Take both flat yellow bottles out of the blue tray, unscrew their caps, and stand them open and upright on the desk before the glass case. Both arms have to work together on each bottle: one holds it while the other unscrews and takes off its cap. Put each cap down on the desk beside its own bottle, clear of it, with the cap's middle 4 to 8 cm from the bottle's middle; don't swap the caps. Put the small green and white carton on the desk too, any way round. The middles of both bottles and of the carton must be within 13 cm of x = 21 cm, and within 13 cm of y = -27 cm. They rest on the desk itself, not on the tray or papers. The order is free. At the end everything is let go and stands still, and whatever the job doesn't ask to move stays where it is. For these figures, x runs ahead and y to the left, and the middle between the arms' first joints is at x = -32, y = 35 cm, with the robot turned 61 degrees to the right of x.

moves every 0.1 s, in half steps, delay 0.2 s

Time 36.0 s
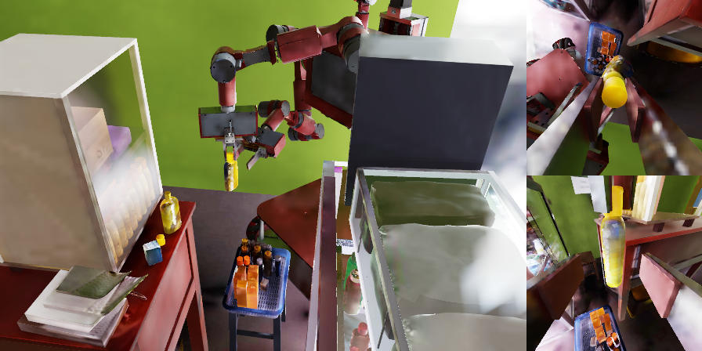C534 R479673512452523415413500549055e548705627 L474662506500600500401500488019e550570493

R479508465
R484506475
R489502482
R495500490
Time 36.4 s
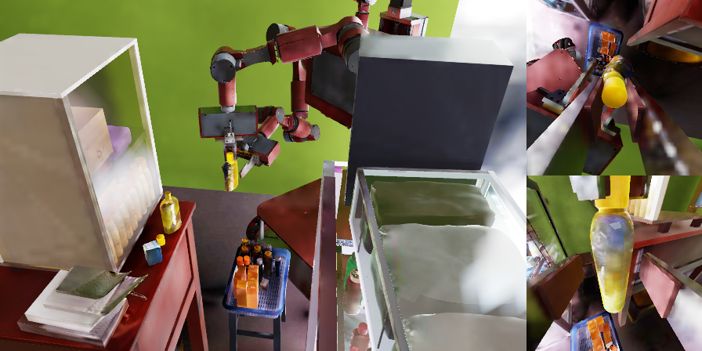C534 R474675505452523415413500550055e544704623 L474662506500600500401500488019e550570493

hold
hold
hold
R498500501500500500460
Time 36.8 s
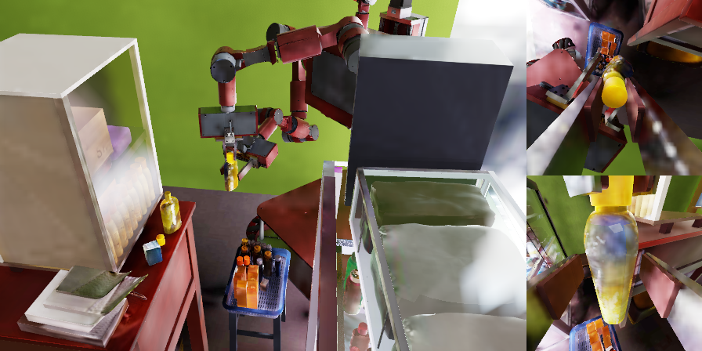C534 R473675504452523415413500550055e543703622 L474662506500600500401500488019e550570493

R498500501500500500460
R498500501500500500471
R500500500500500500473
R500500500500500500473 L500500500500472500490
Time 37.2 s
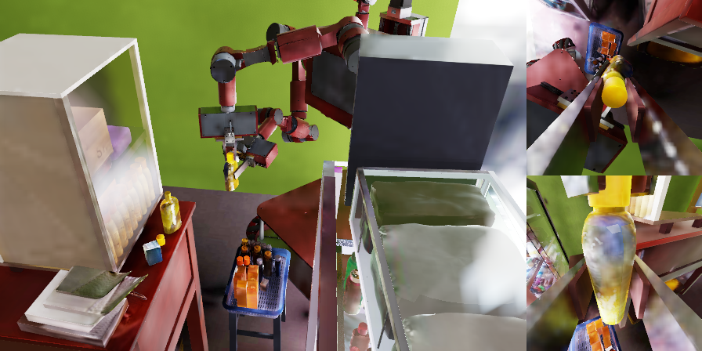C534 R473675504452523415413500550028e542703622 L474662506500600500401500488019e550570494

R500500500500500500473 L500498500500444500490
L500498500500420500490
L500498500500402500490
L500498500500398500490
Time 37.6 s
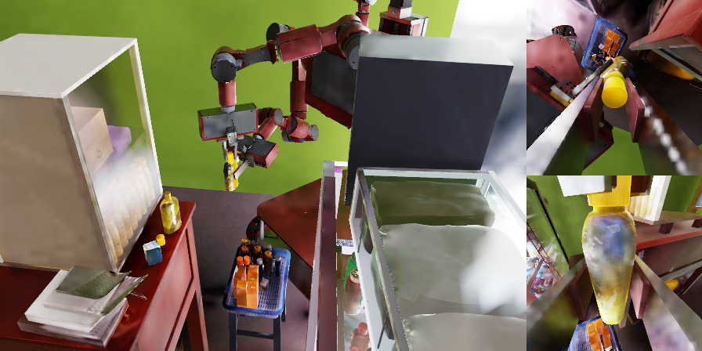C534 R473675504452523415413500550028e542703622 L474662506500600500413500450019e550569497

L500498500500398500490
L500498500500400500490
L500498500500400500490
L500498500498412499490
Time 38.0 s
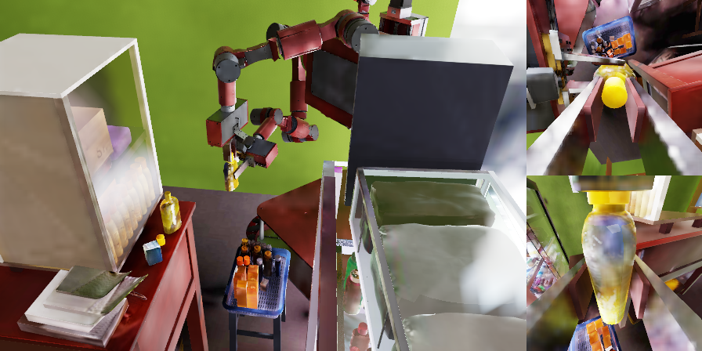C534 R473675504452523415413500550028e542703622 L474662506499600500477500403019e550567505

L500498500498426499490
L500492500500462500490
L500484500
L502474501
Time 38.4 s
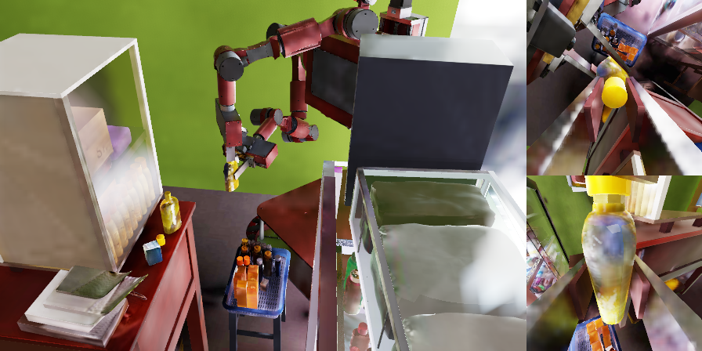C534 R473675504452523415413500550028e542703622 L474661506499600499529500404019e550566511

L502468501
L500470500
L500474500
L500486500
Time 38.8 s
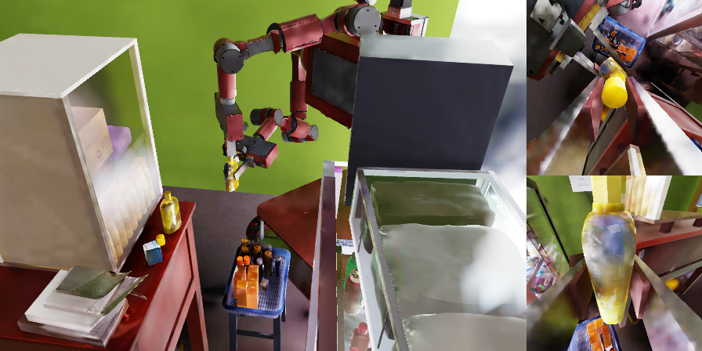C534 R473675504452523415413500550028e542703622 L474655506500600499529500404019e551565512

hold
hold
hold
L480502475497502510490
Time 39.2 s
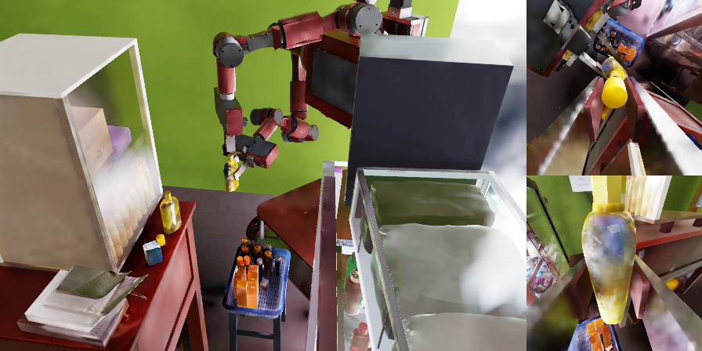C534 R473675504452523415413500550028e542703622 L474653506500600499529500404019e551564511

L460502451495504517490
L443512431495506526490
L428524419494508529490
L426544424493506525490
L427562437494504521490
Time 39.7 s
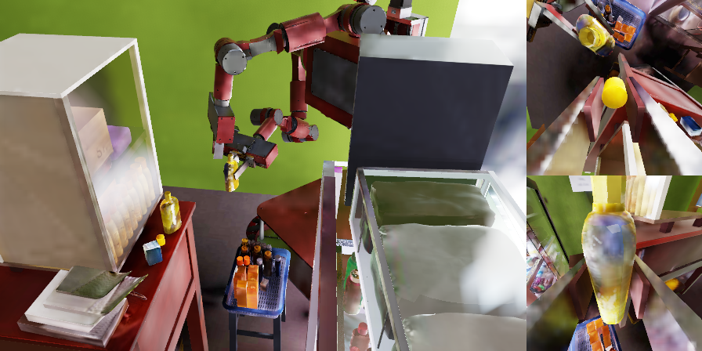C534 R473675504452523415413500550028e542703622 L462655493481598496524501403019e551565505

L439566453497502516490
L449564468499502512490
L465546477498502508490
L477532485
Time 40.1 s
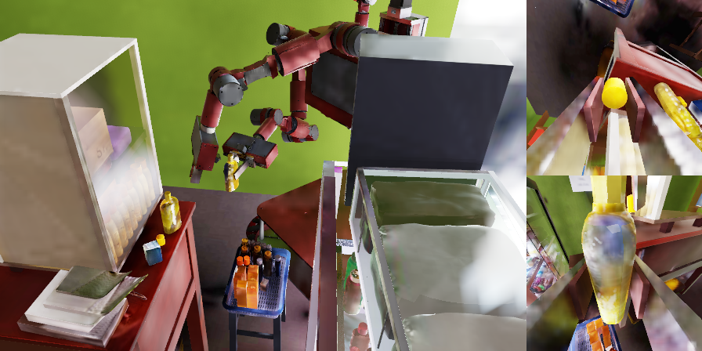C534 R473675504452523415413500550028e542703622 L448668482468594493521500402019e546574498

L489516495
L498506499
hold
hold
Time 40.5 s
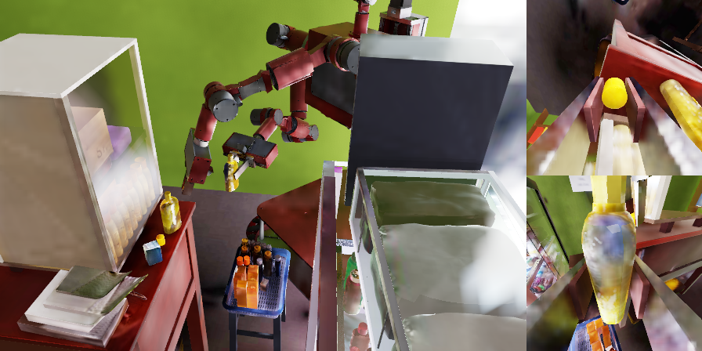C534 R473675504452523415413500550028e542703622 L445672480467594493521500402019e543580496

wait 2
L499528498
L495554494
L499546496
L501528498
L500518500
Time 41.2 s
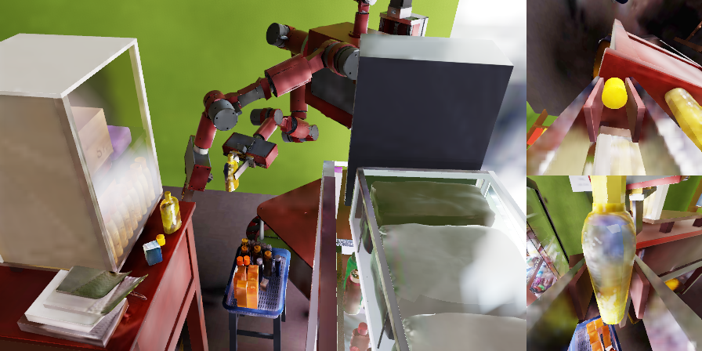C534 R473675504452523415413500550028e542703622 L444680479467594493521500402019e542583495

L500518500
L500510500
hold
hold
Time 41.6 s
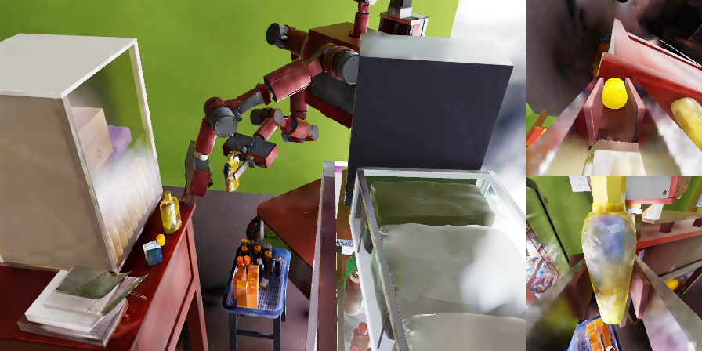C534 R473675504452523415413500550028e542703622 L444682479466594493521500402019e541584495

hold
L500502500499500502516
L500502500499500502516
L500502500500500500505
hold
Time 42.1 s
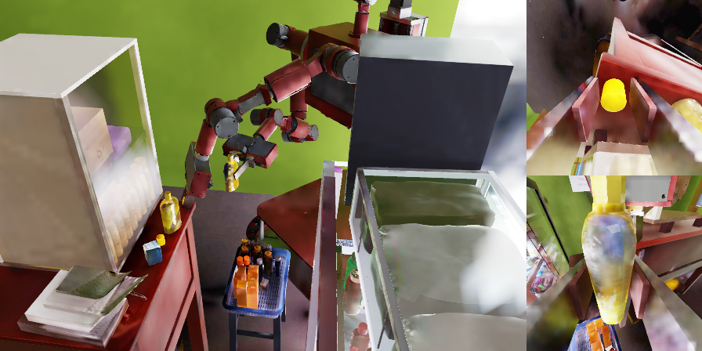C534 R473675504452523415413500550028e542703622 L444683479466594493521500402036e541584495

hold
hold
hold
hold
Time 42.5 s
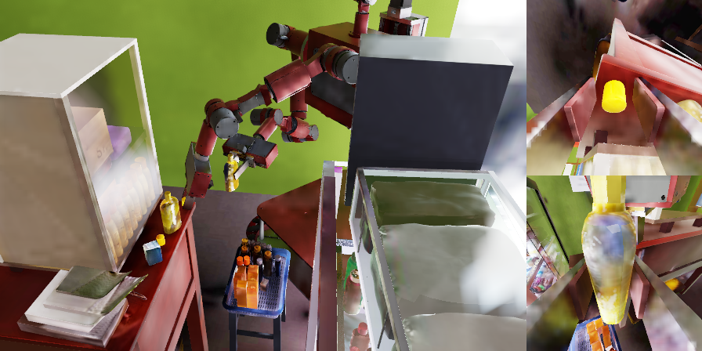C534 R473675504452523415413500550028e542703622 L444683479466594493521500402035e542583495

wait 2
L510470501500500500535
L522440504500500500535
R478484483500504500490 L537418496500500500511
R454468464500508500490 L550410485
R437450444499512502490 L556406479
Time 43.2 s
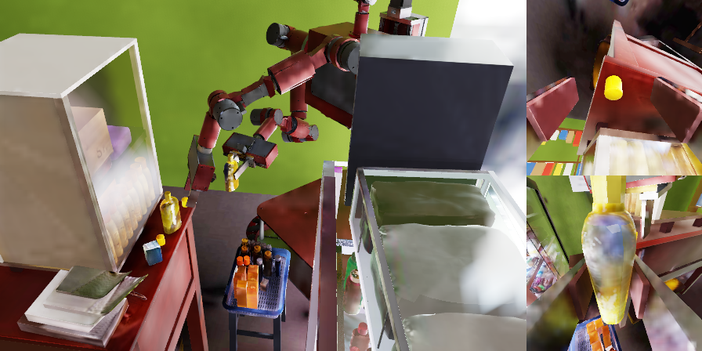C534 R471674502451523416414500551028e541701618 L449673479467594493521500402070e547574495

R424440432499516502490 L561406478
R422444425500514500490 L567408476500500492500
R424458424500510500490 L572412475501500482500
R431476422499508502490 L565428477500500477500
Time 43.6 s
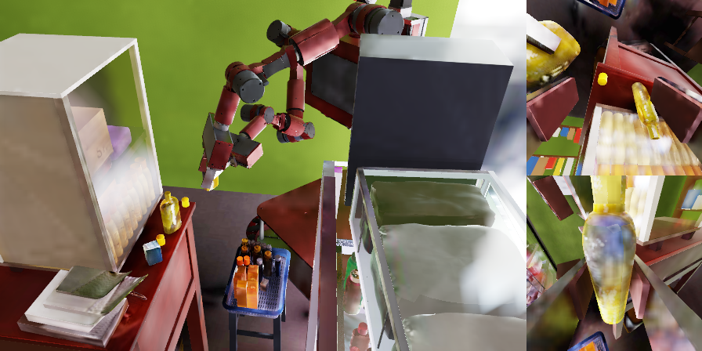C534 R455664489442523422420500560028e533690604 L463654475470595493521500402070e557559494

R433490422 L558440481500500477500
R442496433499502502490 L541458487501498484500
R452496442 L529474494501498490500
R466498459500502500490 L514488496
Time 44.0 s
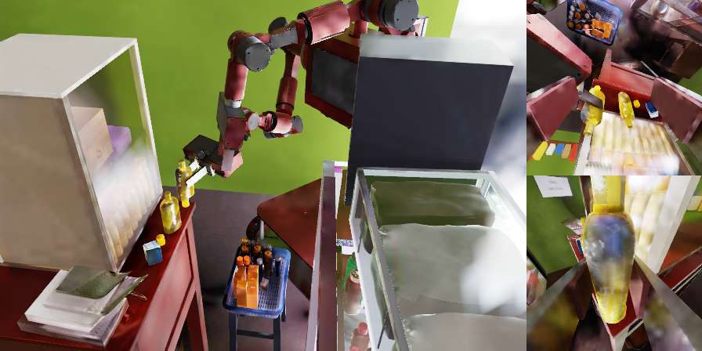C534 R441661473439523424422500563028e521678592 L475641471485599494521497402070e561554494

R477498472 L502496499
R489498486
R497498497
R500500500
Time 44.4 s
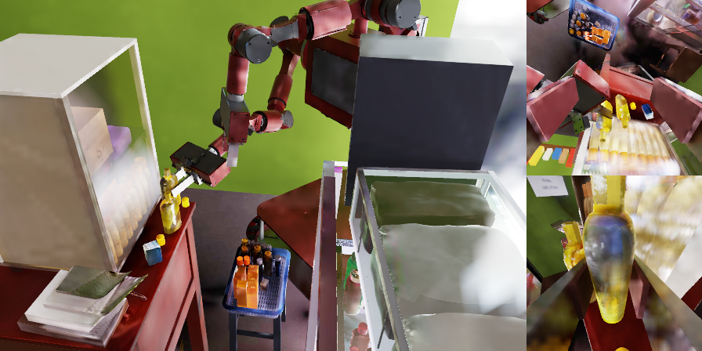C534 R436662466438523425423500564028e513672589 L477639470487599494521497402070e562553494

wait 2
R504522499
R507542498
R504536499
R502524501
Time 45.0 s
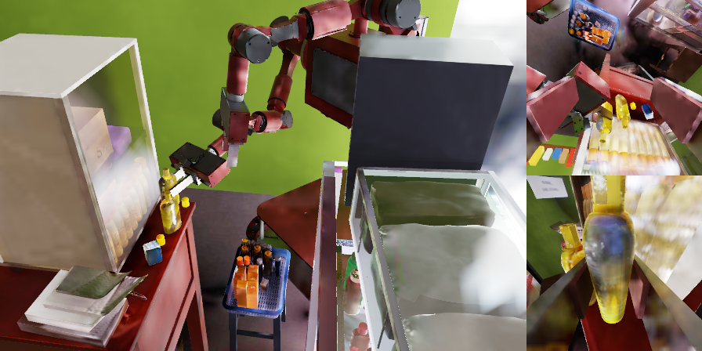C534 R436665466438522425423501564028e513673589 L477639470487599494521497402070e562553494

R500520500
R500520500
R500512500
hold
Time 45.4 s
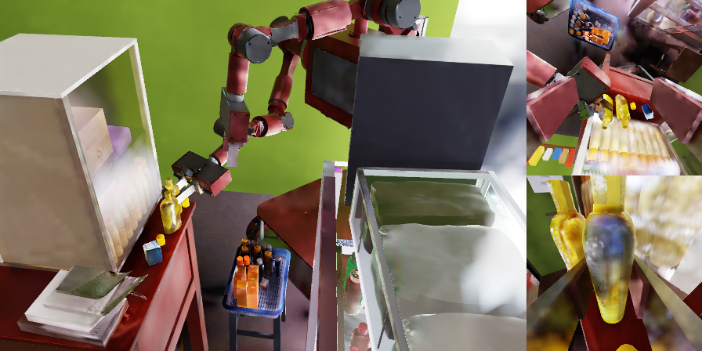C534 R436670466438522425423501564028e514675590 L477639470487599494521497402070e562553494

hold
hold
R500500500500500500517
R500500500500500500517
R500500500500500500509
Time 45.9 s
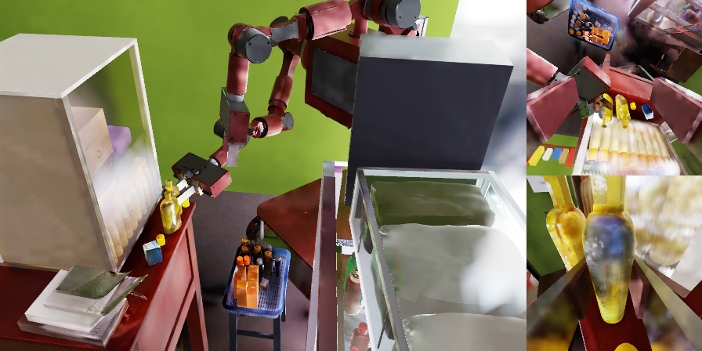C534 R436671466438523425423501564036e514675590 L477639470487599494521497402070e562553494

hold
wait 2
R519494522
R537486544
R548488556
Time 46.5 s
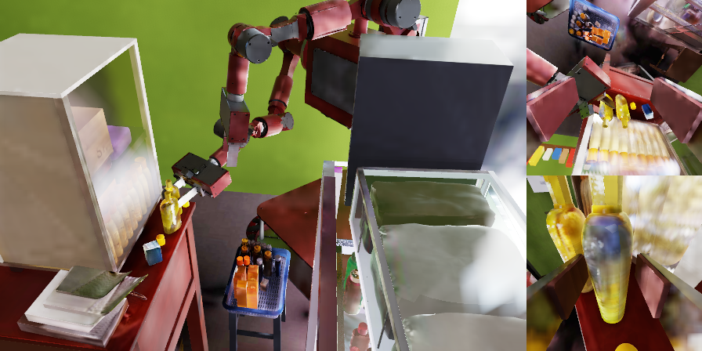C534 R437670468438522425423500564046e517677592 L477639470487599494521497402070e562553494

R553486561
R555484562
R554484564
R540490549
